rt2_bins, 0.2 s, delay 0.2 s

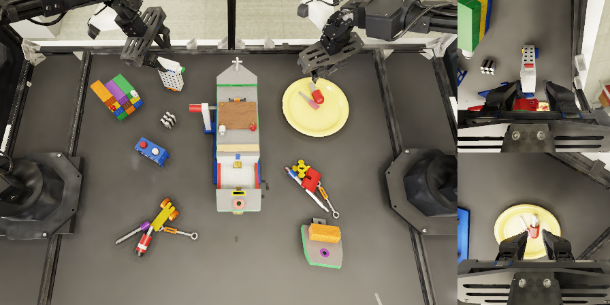R 290 -224 71, 0 1 -100, 40 -91 -1, 27. L 318 166 98, -11 -33 -94, 94 -34 2, 43. Camera -119 9 684, 32 0 -95, -1 -100 -1

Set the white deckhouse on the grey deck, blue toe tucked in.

0 128 128 128 128 128 128 148 128 128 128 128 128 128 86
